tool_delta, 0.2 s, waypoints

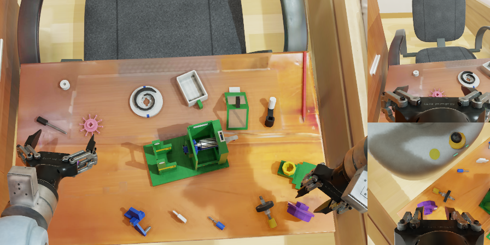R 235 978 158, -27 95 -13, -79 -14 60, 42. L -227 968 294, 9 60 79, 99 -2 -10, 104. Camera 1099, 0 95 31, 100 0 0

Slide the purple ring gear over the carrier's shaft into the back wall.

R496511502517497499499
